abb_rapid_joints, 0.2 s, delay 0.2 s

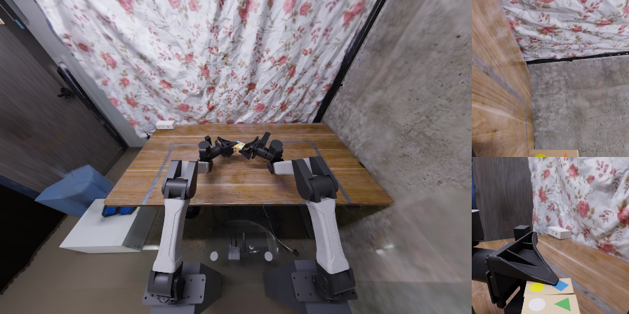R joints 11 141 90 59 -49 5, 574 -3 118, 49 87 9, 87 -49 2, 46. L joints -6 149 100 52 46 -87, 595 33 120, 62 -78 4, -11 -3 99, 46. Camera 11 36 644, 69 0 -72, -2 -100 -1
T_ROB_R: MoveAbsJ [10.8,140.6,89.6,58.7,-49.3,5.1], vmax, fine, tool0;
T_ROB_R: g_MoveTo 45.9;
T_ROB_L: MoveAbsJ [-6.2,148.8,100.1,52.5,45.6,-86.6], vmax, fine, tool0;
T_ROB_L: g_MoveTo 46.1;

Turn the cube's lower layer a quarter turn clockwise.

T_ROB_R: MoveAbsJ [11.0,138.4,87.1,59.3,-48.3,0.0], vmax, fine, tool0;
T_ROB_R: g_MoveTo 73.5;
T_ROB_L: MoveAbsJ [-6.2,148.5,100.3,52.7,46.3,-86.7], vmax, fine, tool0;
T_ROB_L: g_MoveTo 29.8;
